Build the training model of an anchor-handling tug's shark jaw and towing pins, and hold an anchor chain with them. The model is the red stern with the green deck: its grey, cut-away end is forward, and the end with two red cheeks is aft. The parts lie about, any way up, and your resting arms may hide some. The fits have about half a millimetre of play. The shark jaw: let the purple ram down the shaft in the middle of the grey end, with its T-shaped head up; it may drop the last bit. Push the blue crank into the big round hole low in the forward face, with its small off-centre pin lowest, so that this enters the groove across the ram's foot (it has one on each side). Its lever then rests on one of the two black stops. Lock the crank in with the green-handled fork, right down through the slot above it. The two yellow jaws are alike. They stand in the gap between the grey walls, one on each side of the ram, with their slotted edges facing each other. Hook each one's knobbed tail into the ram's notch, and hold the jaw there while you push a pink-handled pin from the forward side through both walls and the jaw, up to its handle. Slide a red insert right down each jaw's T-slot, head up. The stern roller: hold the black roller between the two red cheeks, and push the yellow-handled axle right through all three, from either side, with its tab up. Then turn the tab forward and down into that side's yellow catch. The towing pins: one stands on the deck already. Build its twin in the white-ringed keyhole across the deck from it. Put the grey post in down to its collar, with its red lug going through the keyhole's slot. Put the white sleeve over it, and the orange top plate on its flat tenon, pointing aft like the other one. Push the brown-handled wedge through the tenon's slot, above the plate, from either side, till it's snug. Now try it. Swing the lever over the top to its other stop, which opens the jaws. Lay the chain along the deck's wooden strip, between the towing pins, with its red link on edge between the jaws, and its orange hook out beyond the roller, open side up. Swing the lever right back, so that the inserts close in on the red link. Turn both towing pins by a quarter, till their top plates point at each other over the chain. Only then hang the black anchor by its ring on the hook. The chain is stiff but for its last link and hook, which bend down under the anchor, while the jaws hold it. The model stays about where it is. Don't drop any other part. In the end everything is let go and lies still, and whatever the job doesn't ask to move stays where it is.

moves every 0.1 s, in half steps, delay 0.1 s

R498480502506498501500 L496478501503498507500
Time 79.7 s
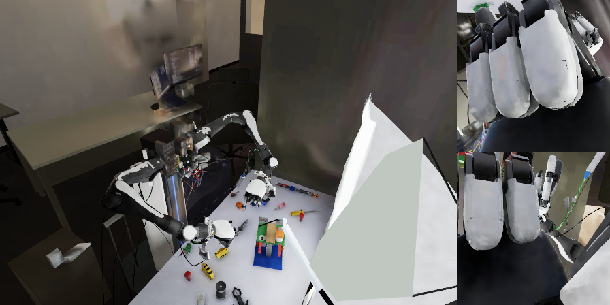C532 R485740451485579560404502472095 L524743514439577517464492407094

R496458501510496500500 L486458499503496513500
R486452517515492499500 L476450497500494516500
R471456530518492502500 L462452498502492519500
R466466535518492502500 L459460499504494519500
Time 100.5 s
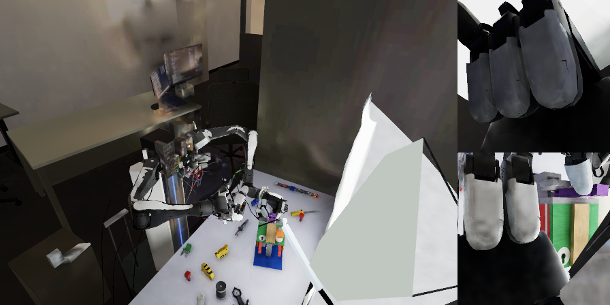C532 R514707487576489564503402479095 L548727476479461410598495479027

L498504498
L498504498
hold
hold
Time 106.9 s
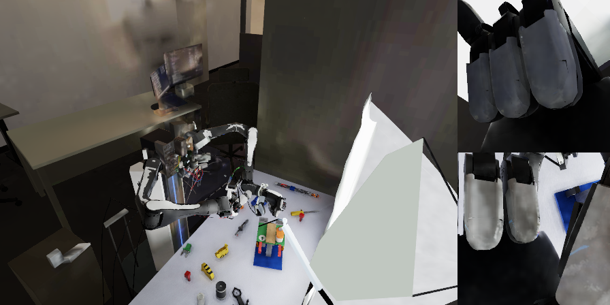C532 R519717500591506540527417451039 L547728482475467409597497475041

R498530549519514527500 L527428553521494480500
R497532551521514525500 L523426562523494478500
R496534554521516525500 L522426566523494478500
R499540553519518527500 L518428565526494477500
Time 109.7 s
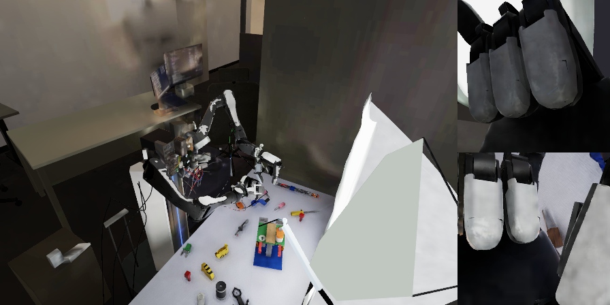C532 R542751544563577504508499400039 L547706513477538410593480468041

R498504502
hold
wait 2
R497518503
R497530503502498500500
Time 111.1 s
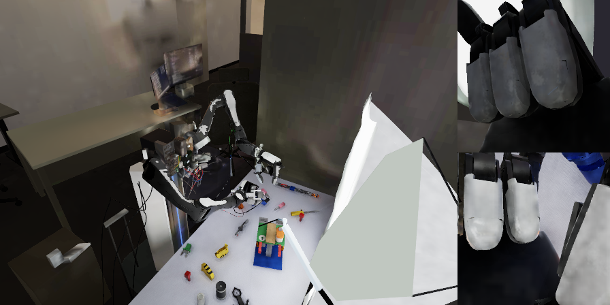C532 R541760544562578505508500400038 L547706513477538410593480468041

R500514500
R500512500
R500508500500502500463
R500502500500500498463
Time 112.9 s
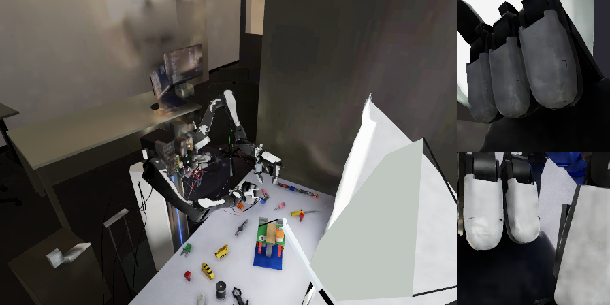C532 R539756542568573500509492401017 L547706513477538410593480468041

R485432448487496475490
R484436441487498475490
R481438438487496475490
R477440436487496477490
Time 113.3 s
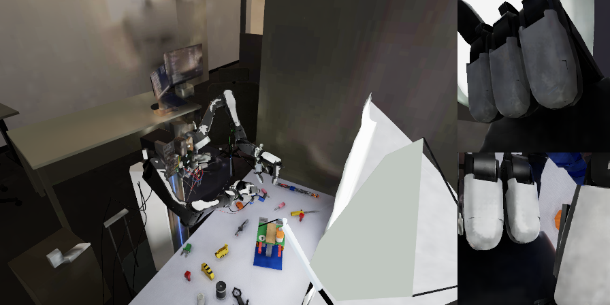C532 R535747533578563497510482402017 L547706513477538410593480468041

R488456454489498483490
R486460454491498484490 L499500496500502498493
R479456446490496479490 L496502491501506494493
R469454438488496481490 L494504489500508492500
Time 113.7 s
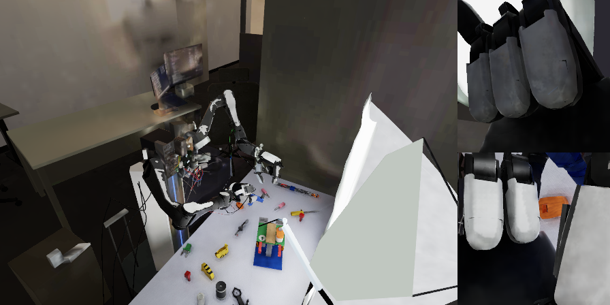C532 R531740524584553494510474404017 L547706513477538410592479468040

R470456430488498481490 L492504482501512488500
R471456428486498479490 L492506480503516486500
R471460426488498481490 L489504477503518486500
R482472451492498488490 L495504485502510490500
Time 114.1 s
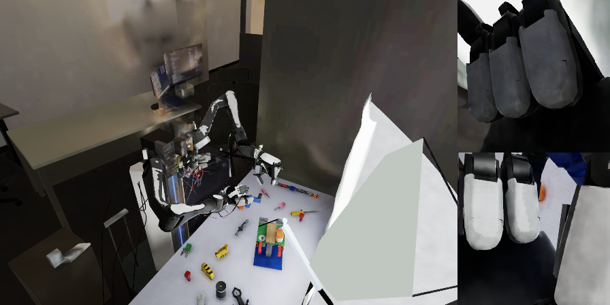C532 R525733513591542493509465407017 L545706510473541413587472460039

R483474449492500490490 L494502482500510490500
R476466443489498483490 L493500476501514486500
R468462433488498481490 L490500471502518482500
R481476449492500488490 L494500480500512490500
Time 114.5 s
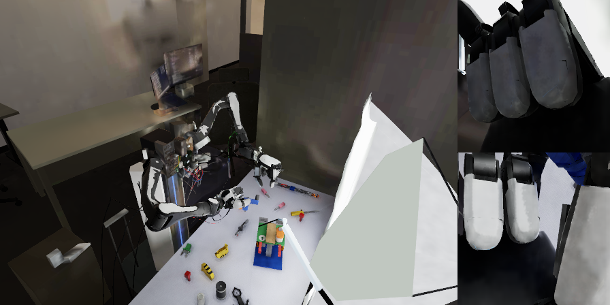C532 R521728503594533493507459409017 L544706506469544416581466452039

R481476447492500488490 L494502480500512490500
R476468443490498481490 L493502476503516486500
R470466432488498481490 L490502471501518484500
R481478449492502488490 L492504480500512490500
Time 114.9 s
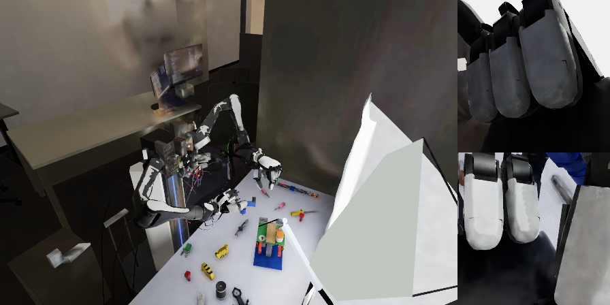C532 R516724493597523493505453412017 L543706502465548419573459445039

R481476449490500488490 L492504480503512488500
R475468447487496483490 L493502474503516484500
R472464441488496481490 L492500470501518484500
R477468436489500483490 L489502465502522482500
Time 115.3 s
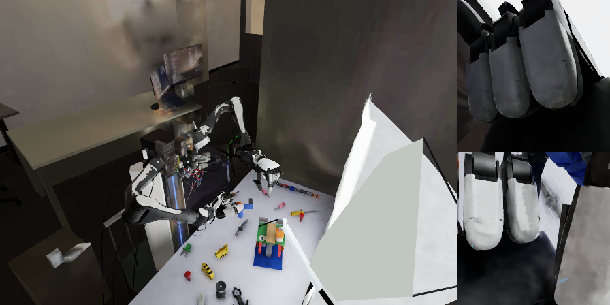C532 R511720484599513494502447415017 L541706497462552423563454438039

R479468438489500483490 L486504460503526478500
R488478461492502488490 L483504455501528476500
R496488479497502495490 L483504455502528474500
R501492496 L481506457504528474500
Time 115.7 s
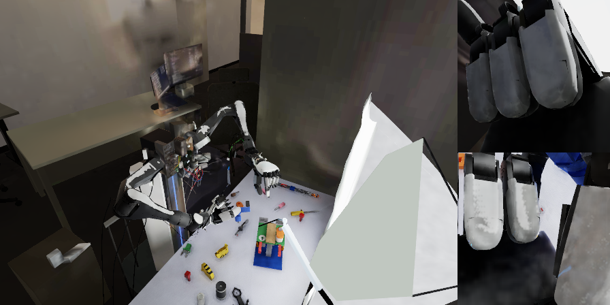C532 R508717475600505492497442418017 L539706490459559431544446428039

R500490502 L480506459504526474500
R502490502 L480508463504526474500
R502490502 L478510469503526478500
R502494502 L486508479501518484500
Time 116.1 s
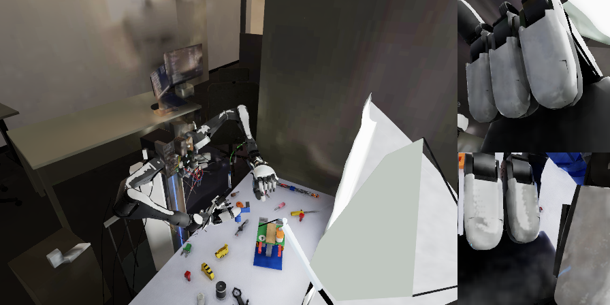C532 R508717475600506493497443418017 L535707483458568440521443421039

R500494502 L489508483501512486500
L487506487501512488500
L484506488500512490500
L486504489500512490500
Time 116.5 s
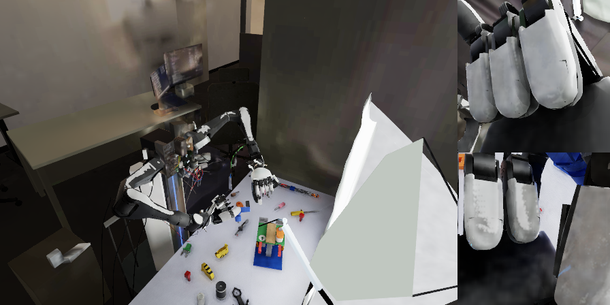C532 R508716475600505493497442418017 L533709480459572444508442419038

L492502492499508494500
L493504494499506494500
L491506494502508492500
L489508495502508492500
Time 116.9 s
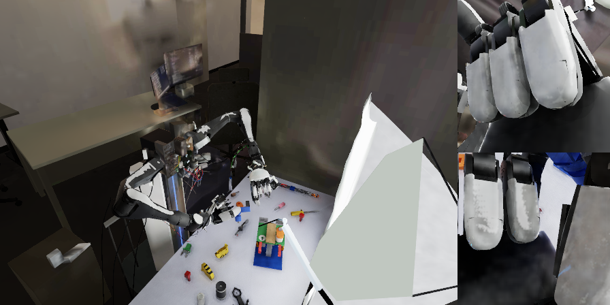C532 R508716475600504493497442418017 L531709479459574447501442419038

L493504496501504494500
hold
hold
hold
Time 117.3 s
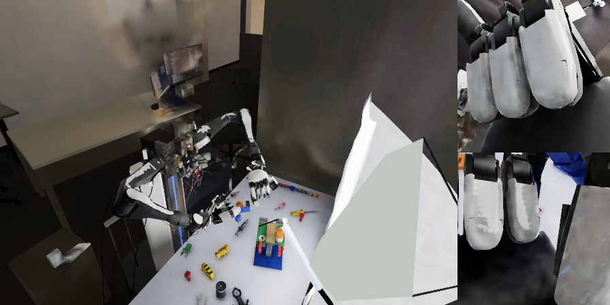C532 R508716475600504493497442418017 L530710478460576448497442418038

hold
L485508495502504498500
L470516487505506497500
L476512489502506498500
L470510489502506500500
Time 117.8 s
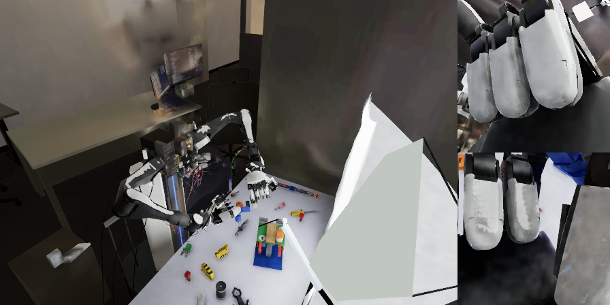C532 R508716475600504493497442418017 L528712477461577450495444417038

L474510490504506499500
L472512490506506501500
L481506492
L483506494
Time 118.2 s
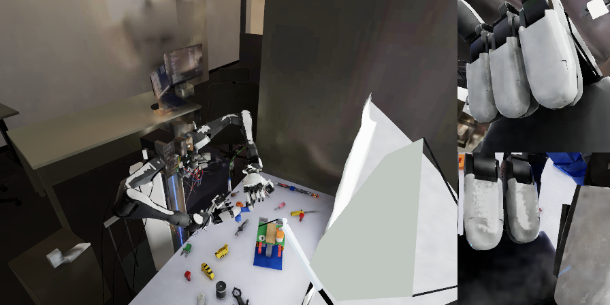C532 R508716475600504493497442418017 L524713476460579453492446416038

L484508497
L482510496502502502500
L484510499
L486508497
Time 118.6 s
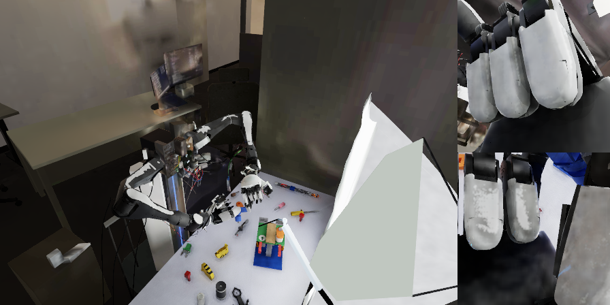C532 R508716475600504493497442418017 L521714475460579454491446416038

L484508499
L486506499
L492504500502500502464
L498504502502500500464
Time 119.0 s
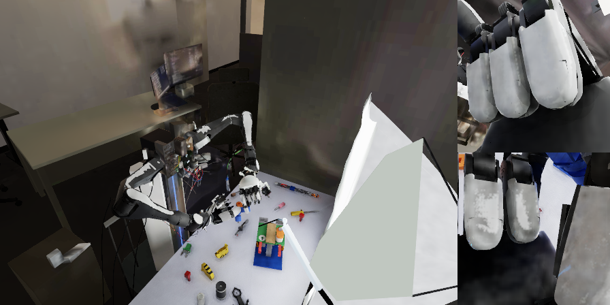C532 R508716474600504493497442418017 L519715474459579454491447416031

L498502500500500500478
L498498500500500502486
L498498500500500502486
L498500500500500500486
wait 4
R502500500498500500519
R502500502498500500519
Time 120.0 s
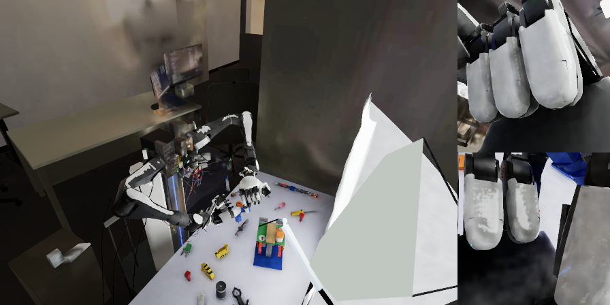C532 R508716474600504493496442419017 L519716474459579455491447415018

R489500506500500500515
R478500505502502500509
R464504506502500502507
R461506502500502502506
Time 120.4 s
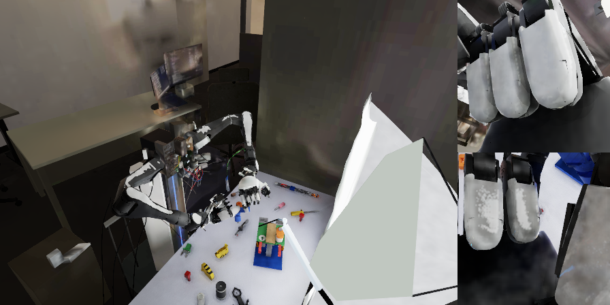C532 R506715476600503494496442419026 L519716474459579455491447415018

R463506500500502502505
R476506499501502504505
R480504498
R482502496
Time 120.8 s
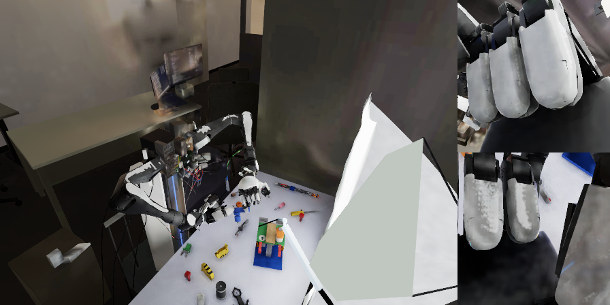C532 R500716476600503494497442419027 L519716474459579455491447415018

R482502498
R482502498
R484502499
R484504499
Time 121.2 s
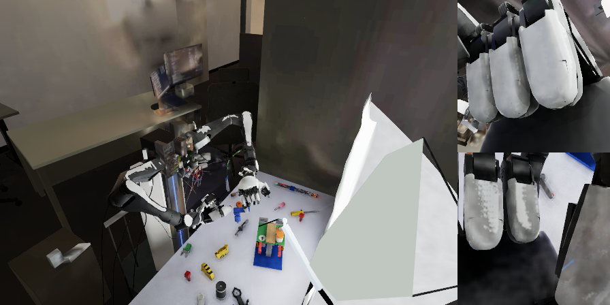C532 R497716476600503494497442419027 L519716474459579455491447415018

R486502497
R493502496
hold
hold
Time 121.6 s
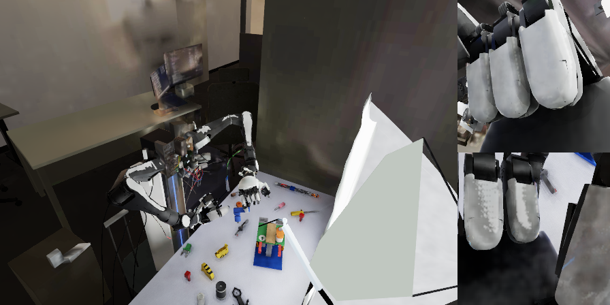C532 R495716476600503494497442419027 L519716474459579455491447415018

hold
R497502497505504507540 L507502506499504494490
R490502498510506510540 L514504509498506489490
R488502499515508516540 L517510514496510479490
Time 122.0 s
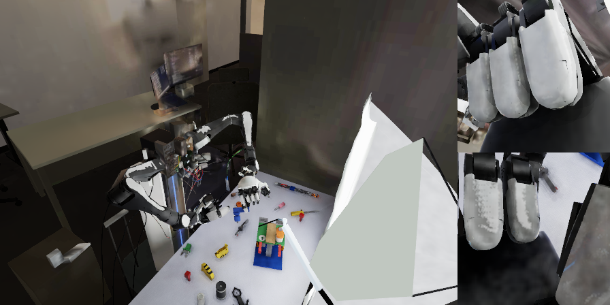C532 R494716476600505492497443418036 L518716474459579455489447416018

R486504499522510521540 L518514520496512472490
R490508506524510522533 L515514524495516468490
R495516511528510522523 L514512528493518468490
R496524518527512524514 L516512530493518468490
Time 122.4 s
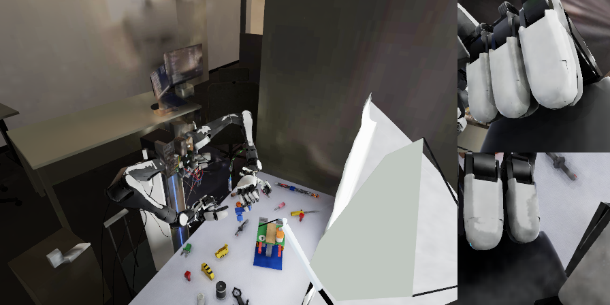C532 R492718476597522487497456410081 L520717478470584455470447421018

R495530523527512526509 L517512532495518468490
R493532531525510528507 L517508532495518468490
R493534533525512528505 L519506533493520466490
R492530535523512526500 L521506533495520466490
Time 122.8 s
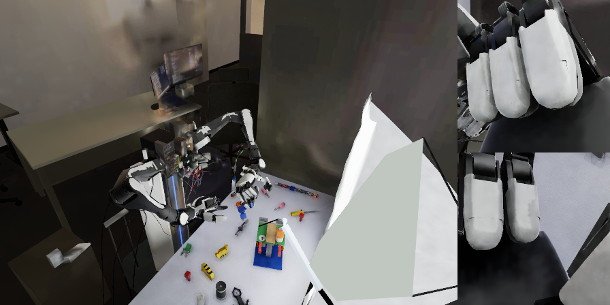C532 R492724479589542483495472404088 L523718483483587453448452429018

R491530539525512528500 L521506533495518466490
R489532541524512530500 L524506532495518466490
R487532540522512529500 L521508533497520469490
R487532542523512527500 L524508532497520467490
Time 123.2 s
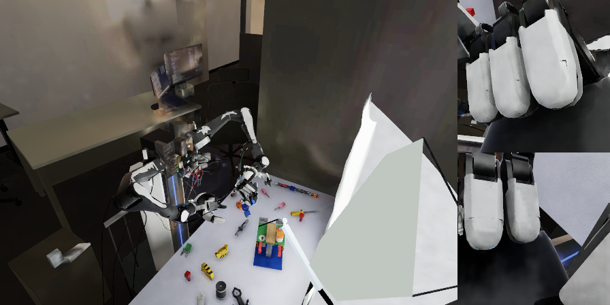C532 R490729484579559483490485402088 L526719488495587451431461439018

R487530542525512528500 L524508530497518467490
R487532542524510530500 L524510530497518469490
R487530540522510529500 L524512530499520469490
R489528541523512527500 L525514528499520467490
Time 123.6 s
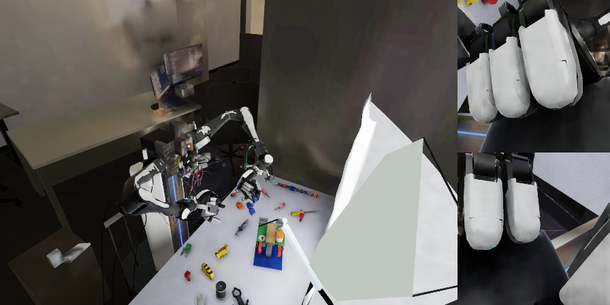C532 R487736490563577487482498402088 L529720493508585447416477451018

R489528541525512528500 L523516524497520467490
R489530539524512530500 L522516521497520469490
R492530535523512527500 L524520522499520469490
R494528536523512527500 L522524521499520469490
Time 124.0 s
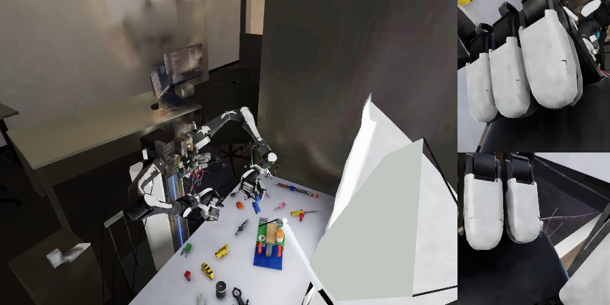C532 R485743497542590496470509405088 L534722499520579442406499466018

R495528534525512528500 L522526521499520469490
R499526533523512526500 L522530521499520469490
R501526533523512526500 L522532521499520467490
R503522533525512526500 L522536521499518467490
